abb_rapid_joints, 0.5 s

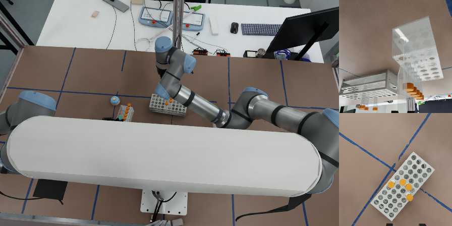R joints 41 -17 83 -119 117 113, 521 43 332, 0 0 -100, -83 -56 1, 36. L joints -5 -77 -116 -165 -49 -218, 338 295 177, 70 -46 -54, 54 84 0, 15. Camera -151 -27 1394, 42 3 -91, 7 -100 0
T_ROB_R: MoveAbsJ [41.4,-17.3,83.2,-119.3,117.5,113.5], vmax, fine, tool0;
T_ROB_R: g_MoveTo 36.1;
T_ROB_L: MoveAbsJ [-5.3,-77.0,-115.9,-165.0,-49.1,-218.2], vmax, fine, tool0;
T_ROB_L: g_MoveTo 14.8;

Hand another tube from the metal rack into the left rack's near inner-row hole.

T_ROB_R: MoveAbsJ [41.7,-21.7,87.2,-118.8,117.7,131.1], vmax, fine, tool0;
T_ROB_L: MoveAbsJ [-6.1,-78.9,-112.3,-166.5,-50.3,-218.6], vmax, fine, tool0;
T_ROB_L: g_MoveTo 0.0;
